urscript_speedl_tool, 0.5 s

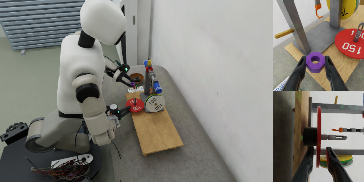R -39 736 696, 72 -1 69, -1 -100 -1, 16. L -25 687 846, 82 35 -46, -53 14 -84, 26. Camera 827, 0 66 75, 100 0 0

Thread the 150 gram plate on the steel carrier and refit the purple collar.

speedl(in_tool([0.001, 0.001, -0.067, 0.00, 0.00, 0.00]), a=5) # right
rq_move(164) # right
speedl(in_tool([0.000, 0.000, 0.000, 0.00, 0.00, 0.00]), a=5) # left
rq_move(255) # left
